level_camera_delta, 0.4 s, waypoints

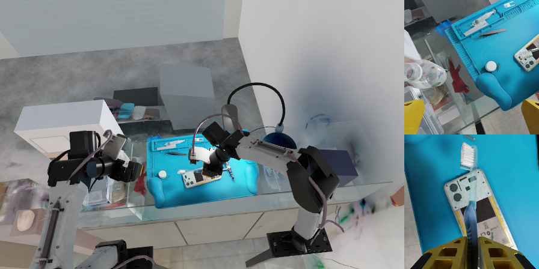R -9 830 364, -47 88 -5, 10 11 99, 10. L -275 701 336, 26 83 49, 92 -7 -38, 94. Camera 909, -2 84 54, 100 2 0

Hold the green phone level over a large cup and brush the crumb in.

R643442457500562488490 L590562502514553489501
